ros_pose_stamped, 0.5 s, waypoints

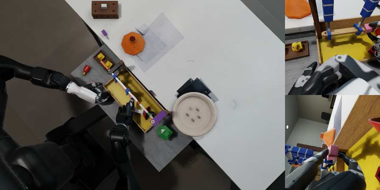R 454 38 38, 76 64 -7, 11 -23 -97, 15, tips -9 89 177, -15 127 187, -23 87 125, -40 84 125, -57 84 116. L 366 152 30, 74 -12 -66, -13 -99 4, 65, tips 21 81 171, 21 164 175, 26 104 118, 46 107 114, 62 108 107. Camera 437 -63 1102, 6 8 -100, 80 -61 0
right_pose: {position: {x: 0.4538, y: 0.0382, z: 0.0380}, orientation: {x: -0.697, y: 0.225, z: -0.363, w: 0.577}}
right_gripper: {position: 0.0153}
right_thumb: {thumb_x: -0.0095, thumb_y: 0.0890, thumb_z: 0.1772}
right_index: {index_x: -0.0151, index_y: 0.1269, index_z: 0.1873}
right_middle: {middle_x: -0.0226, middle_y: 0.0869, middle_z: 0.1252}
right_ring: {ring_x: -0.0397, ring_y: 0.0839, ring_z: 0.1250}
right_little: {little_x: -0.0573, little_y: 0.0837, little_z: 0.1164}
left_pose: {position: {x: 0.3660, y: 0.1520, z: 0.0297}, orientation: {x: 0.910, y: -0.052, z: 0.409, w: 0.043}}
left_gripper: {position: 0.0650}
left_thumb: {thumb_x: 0.0211, thumb_y: 0.0810, thumb_z: 0.1705}
left_index: {index_x: 0.0213, index_y: 0.1644, index_z: 0.1745}
left_middle: {middle_x: 0.0258, middle_y: 0.1044, middle_z: 0.1181}
left_ring: {ring_x: 0.0463, ring_y: 0.1068, ring_z: 0.1138}
left_little: {little_x: 0.0617, little_y: 0.1082, little_z: 0.1073}

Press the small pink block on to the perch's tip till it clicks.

right_pose: {position: {x: 0.4540, y: 0.0377, z: 0.0380}, orientation: {x: -0.697, y: 0.225, z: -0.363, w: 0.577}}
right_gripper: {position: 0.0000}
right_thumb: {thumb_x: -0.0097, thumb_y: 0.0882, thumb_z: 0.1775}
right_index: {index_x: -0.0151, index_y: 0.1268, index_z: 0.1873}
left_pose: {position: {x: 0.3277, y: 0.2252, z: -0.0129}, orientation: {x: 0.961, y: -0.188, z: 0.198, w: 0.038}}
left_gripper: {position: 0.0477}
left_thumb: {thumb_x: 0.0212, thumb_y: 0.0860, thumb_z: 0.1705}
left_index: {index_x: 0.0218, index_y: 0.1585, index_z: 0.1750}
